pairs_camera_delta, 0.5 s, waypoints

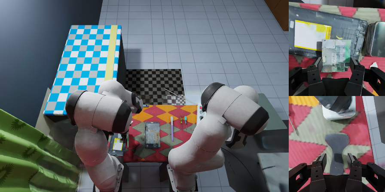R 380 285 1122, -1 49 87, 96 24 -12, 42. L -134 258 1122, -1 49 87, -6 -87 49, 53. Camera 1156, 1 -49 -87

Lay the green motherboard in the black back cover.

R: position x=+0 y=+0 z=+0 grip=+1 | L: position x=-32 y=+13 z=+6 rotation rx=+0.2 ry=+5.0 rz=+8.1 grip=-14
